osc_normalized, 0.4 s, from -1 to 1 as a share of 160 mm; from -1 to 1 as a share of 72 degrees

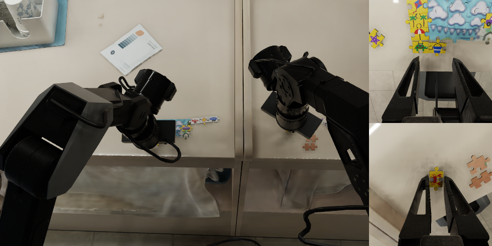R 426 -130 26, 17 -11 -98, -57 -82 -1, 13. L 382 151 30, 20 0 -98, 3 -100 1, 33. Camera 18 -7 862, 44 11 -89, 7 -99 -8

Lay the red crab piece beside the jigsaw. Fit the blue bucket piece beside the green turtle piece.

[0.000, 0.000, 0.000, 0.000, 0.000, 0.000, 0.79, -0.004, 0.001, -0.009, -0.003, 0.006, -0.001, 0.26]
